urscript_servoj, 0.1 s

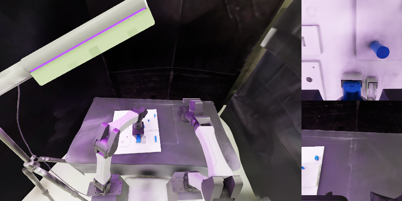R joints -1 71 71 -41 0 1, 335 -255 225, 75 -1 -66, -2 -100 -1, 74. L joints -30 116 89 -63 -2 -32, 290 61 46, 2 2 -100, 2 -100 -2, 30. Camera -102 -9 882, 67 -3 -74, -3 -100 1
servoj([-0.0126, 1.2447, 1.2346, -0.7106, 0.0013, 0.0102]) # right
rq_move(1) # right
servoj([-0.5298, 2.0248, 1.5613, -1.0976, -0.0317, -0.5531]) # left
rq_move(153) # left

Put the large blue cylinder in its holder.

servoj([-0.5304, 2.0301, 1.5717, -1.1022, -0.0345, -0.5536]) # left
rq_move(173) # left
